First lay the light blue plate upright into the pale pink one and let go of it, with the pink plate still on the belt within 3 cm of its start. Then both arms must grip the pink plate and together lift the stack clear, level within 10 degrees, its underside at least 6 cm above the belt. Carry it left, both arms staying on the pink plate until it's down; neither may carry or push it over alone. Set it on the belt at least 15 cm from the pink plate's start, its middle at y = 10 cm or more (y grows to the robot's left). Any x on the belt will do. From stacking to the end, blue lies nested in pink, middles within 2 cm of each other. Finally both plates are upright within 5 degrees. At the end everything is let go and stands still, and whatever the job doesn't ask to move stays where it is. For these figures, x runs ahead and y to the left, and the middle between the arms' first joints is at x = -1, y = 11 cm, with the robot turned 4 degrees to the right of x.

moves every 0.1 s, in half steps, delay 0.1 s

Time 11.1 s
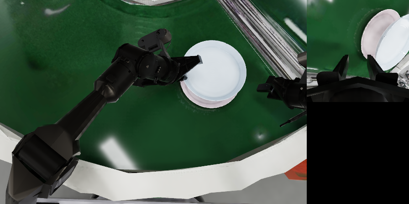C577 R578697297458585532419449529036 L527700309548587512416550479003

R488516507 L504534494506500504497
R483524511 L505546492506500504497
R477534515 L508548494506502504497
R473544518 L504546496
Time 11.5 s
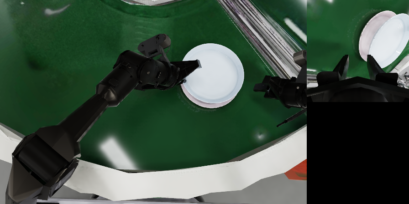C577 R575698298457585531419449527036 L527706308547587514415549479003

R471548518498502502500 L504538498
R471548518 L502534498
R479540515 L504526498
R485532511 L504518496
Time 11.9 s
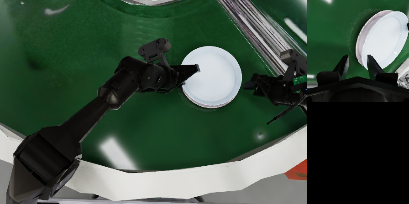C577 R570705301456584531419448528036 L527710308547587516415550481003

R492522506 L504514496
R498514502 L504514496
R502512500 L504514496
R502512498 L504514496
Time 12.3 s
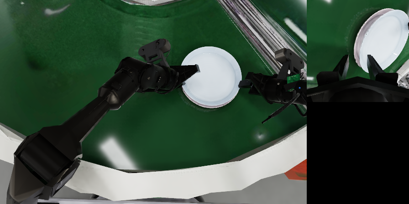C577 R569706302456584531419448528036 L527711308547587516415549481003

R502510498 L504512496
R502510498 L502506498
R502508498 L500502500500500500533
R502506500 L500500500500500500534
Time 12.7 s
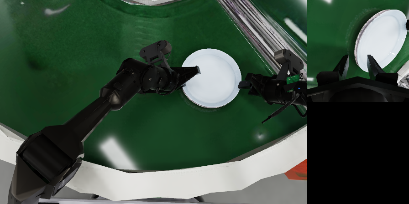C577 R569707301456585531419448528036 L527712308547587515415549481013

L498500500500500500523
L498500498498500500505
hold
hold
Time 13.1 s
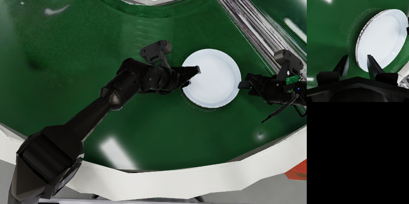C577 R569707301457585531419448528036 L527712308547587515415549481035

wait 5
R498506502 L500504500498500500495
R496510502 L502506500498500498495
R496512502 L502508502
R494514504 L504510502498500496500
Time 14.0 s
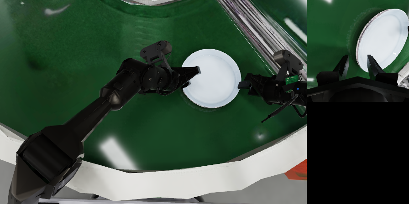C577 R569708301457585531419448529036 L528712307548587514415550481031

R492514504 L502514504
R492514504 L502514504498500496500
R492514504 L500514506
R492514506 L500512506
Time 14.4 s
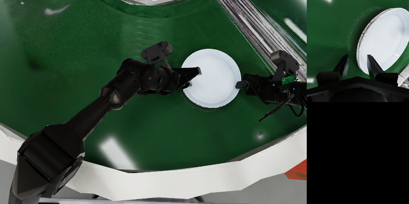C577 R568711303457585532419448529036 L529713307550586512416551481031

R494512504 L500512506498498498500
R494512504 L498510506
R492512504 L499508508
R492510504 L499506508
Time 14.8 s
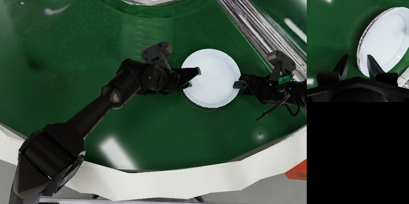C577 R567713303457585532419448529036 L529714307550586511416551481031

R492510504 L498504506
R492512504 L500502506
R492516506 L500500504
R500500500 L500500500
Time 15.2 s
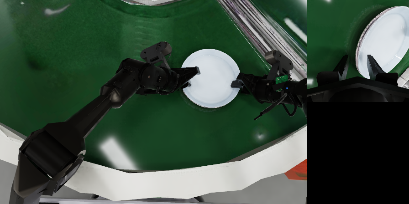C577 R566714304457584532420448529036 L529714307550586512417551480031

R500500500500500500500
hold
hold
R502502500500500500464 L498502496498500502469
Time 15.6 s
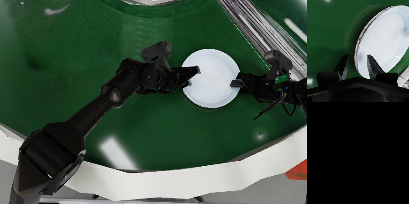C577 R566714304457584533420448529029 L529714307550586512417552480024

R500502500500500500464 L498502498498500500469
R500500500500500500479 L500502498498500500484
R500498498500500500488 L500502498500500500493
R500498498500500500488 L500502498500500500492
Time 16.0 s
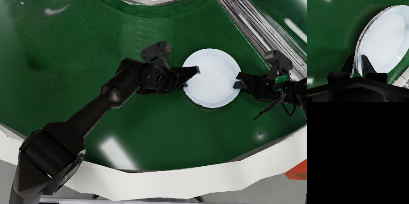C577 R566714305457584533420448529013 L529714307550586512417552480008

R498498498500500500488 L500502498498500500492
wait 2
R500484498 L500488498
R500470498 L500474498
R500442498 L500446496
R500414500 L498418498
R486390503 L484396501
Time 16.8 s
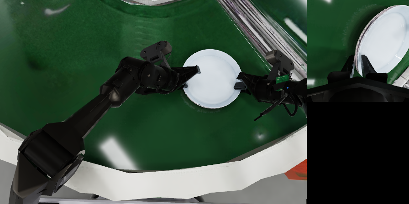C577 R566710304457585532420448531013 L528710306550586510416551479008

R472380504 L470386502
R442396502 L440402502
R418412503 L418420501502500502492
R400444504 L402452502
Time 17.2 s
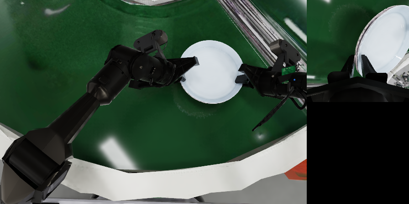C577 R558694304457584532420448530013 L521694306550586510416551479008

R392466503 L394476503
R390480505504498500490 L390492505
R388484507 L390494509506502500492
R388486507 L390496511508502499492
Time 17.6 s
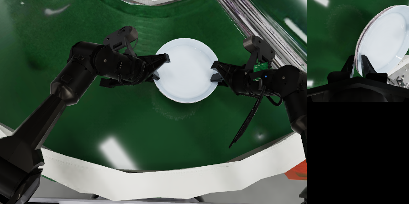C577 R538691303456585530420448531013 L500691305549587509416550478008

R388486509 L390498511506502500492
R394508509504498500490 L397520513
R400530508 L403540514504502502492
R425554511 L427564515
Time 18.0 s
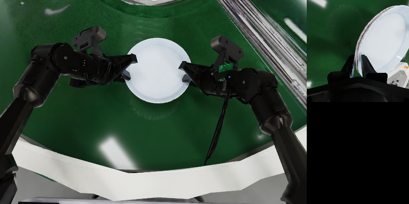C577 R520695302456585529421448531013 L483695305549587509416550478008

R445566514508498497490 L447576515506500500492
R473566514508498497490 L471576518508500499492
R489564513508498497490 L489572517
R499552512508498497490 L499560516
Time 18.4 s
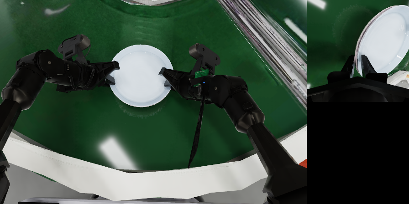C577 R515705302456585530421448531013 L477705305549587510416550479008

R501540512508498497490 L501548516
R501530512508498497490 L501540514
R501524510506498498490 L501534512
R501520508506498498490 L503530510
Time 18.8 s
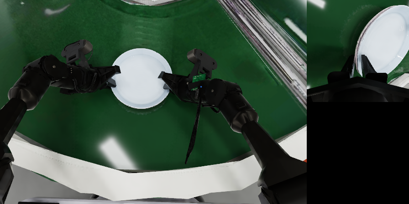C577 R515712303456584531421447531013 L477712306549587511416550480008

R501518508506498498490 L503528508
R501512508506496498490 L503520508
R501504508506496496490 L503512508
R500500506506496496490 L500510506
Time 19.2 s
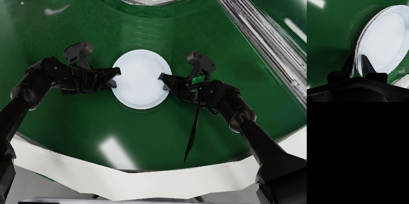C577 R515714303455584531421447531013 L477714306549586512416550481008

R500500506504496496490 L500510506
R500500506504496496490 L500510506
R500500506506496496490 L502510506
R500500506504498498490 L502510504
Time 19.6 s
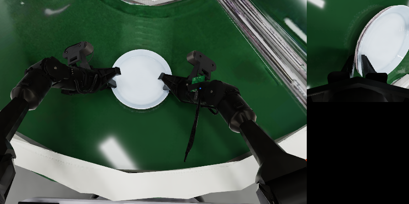C577 R515714303455584531421447531013 L477714307549586512416551481008

R500500506504496496490 L500508504
R502496504506496496514 L498504502498498500514
R504492504504496496509 L496500498498498500513
R506490502504498498509 L496498496498498500513
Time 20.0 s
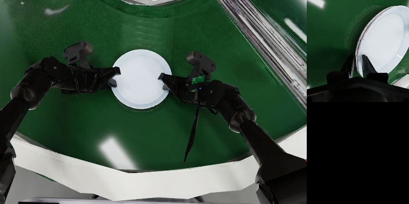C577 R514714302456584530420447530022 L477714308549586514416551481021

R508484503 L495494490496500498505
R514474501504500498507 L491482485494502498508
R520464497504500498506 L487472481494502498506
R532446492506500498509 L477454477494502498509
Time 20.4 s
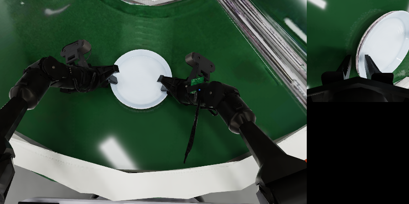C577 R515712300456585529420448529030 L475711309549586516417552480031

R542432491506502500507 L466444470494504500507
R551426487506504500500 L456438465492506501500
R557426484506504500500 L450436463492506501500
R551438487 L456448465492506501500
